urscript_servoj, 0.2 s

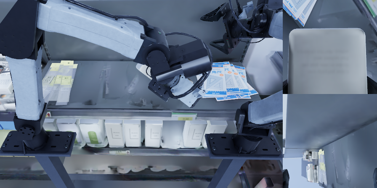R joints -7 59 42 -20 -47 45, 302 -225 235, 64 66 -40, -6 -47 -88, 98. L joints -86 106 82 -45 -40 54, 139 -95 155, 67 -23 -71, -49 58 -65, 71. Camera -353 -9 581, 71 1 -70, 2 -100 0
servoj([-0.1283, 1.0306, 0.7402, -0.3415, -0.8276, 0.7899]) # right
rq_move(1) # right
servoj([-1.4974, 1.8457, 1.4356, -0.7839, -0.7034, 0.9478]) # left
rq_move(70) # left

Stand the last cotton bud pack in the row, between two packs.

servoj([-0.1296, 1.0305, 0.7455, -0.3555, -0.8296, 0.7876]) # right
rq_move(0) # right
servoj([-1.5652, 2.0331, 1.6653, -1.2521, -0.6133, 0.8437]) # left
rq_move(119) # left
